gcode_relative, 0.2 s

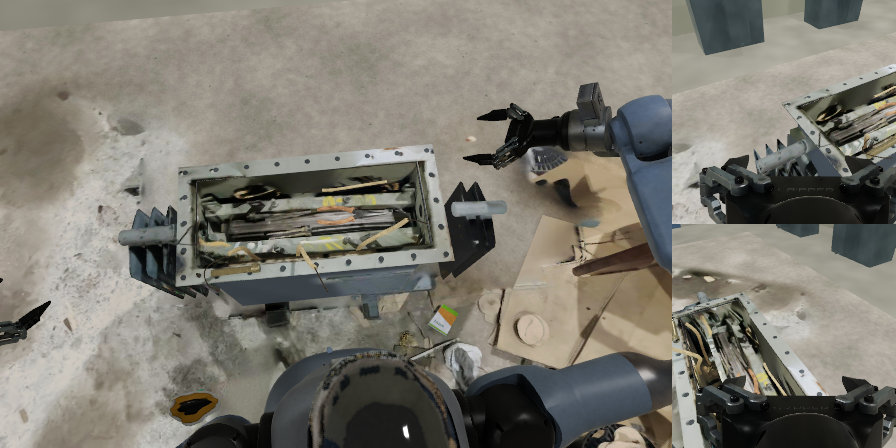R 517 -294 906, 37 72 -58, 87 -49 -5, 103. L 300 569 909, 70 -39 -60, -49 -87 0, 103. Camera 85 34 1658, 34 -4 -94, -12 -99 0

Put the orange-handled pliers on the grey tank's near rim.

T1 G91 G1 X13.1 Y62.7 Z-29.0 A-6.2 B4.3 C5.3 S103.4
